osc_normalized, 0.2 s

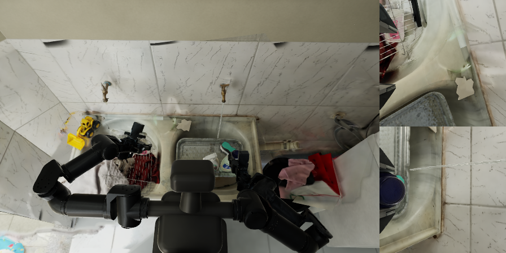R 331 -241 163, 86 1 -50, 2 -100 0, 50. L 384 262 173, 52 -25 -82, -43 -90 0, 69. Camera -147 -4 1326, 49 1 -87, 2 -100 0

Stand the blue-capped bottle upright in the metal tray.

[0.001, -0.002, -0.031, 0.004, 0.000, -0.002, 0.85, 0.000, 0.000, 0.000, 0.000, 0.000, 0.000, -0.31]
